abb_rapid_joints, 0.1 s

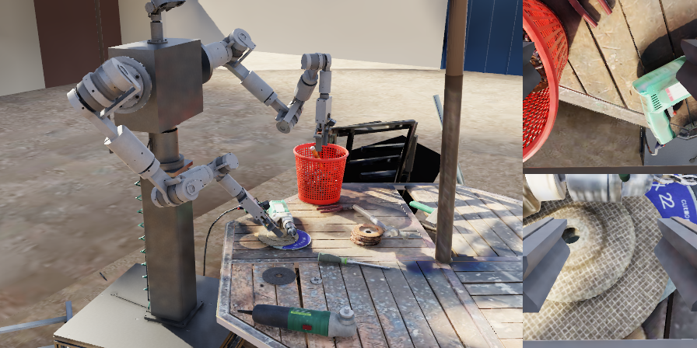R joints 129 -112 -145 -60 -8 62 51, 319 143 52, 55 38 -75, 55 -83 -1, 52. L joints 49 69 -83 -110 -49 138 -50, 398 460 287, -1 -3 -100, -2 -100 3, 74. Camera 901 -1614 948, -32 88 -34, 94 34 0
T_ROB_R: MoveAbsJ [129.5,-112.5,-144.6,-60.0,-8.0,62.1,51.4], vmax, fine, tool0;
T_ROB_R: g_MoveTo 52.0;
T_ROB_L: MoveAbsJ [49.0,69.1,-82.8,-109.8,-49.5,137.8,-49.8], vmax, fine, tool0;
T_ROB_L: g_MoveTo 74.2;

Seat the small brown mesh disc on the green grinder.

T_ROB_R: MoveAbsJ [129.9,-112.6,-144.7,-58.9,-7.9,61.1,51.4], vmax, fine, tool0;
T_ROB_R: g_MoveTo 52.3;
